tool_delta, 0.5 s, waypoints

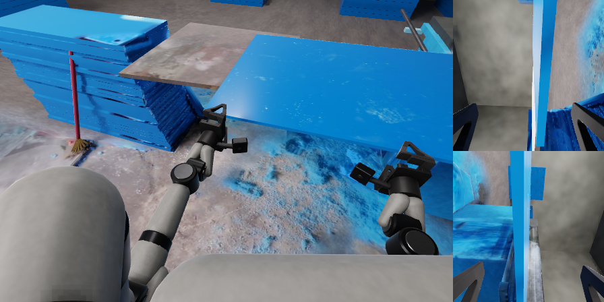R 445 435 384, 37 -1 93, -3 -100 0, 89. L -10 439 551, 38 -4 92, 3 100 3, 89. Base. Camera 449, 0 73 68, 100 0 0

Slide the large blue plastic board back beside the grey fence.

R499501486500500500501 L500499486501500500501 B500500500
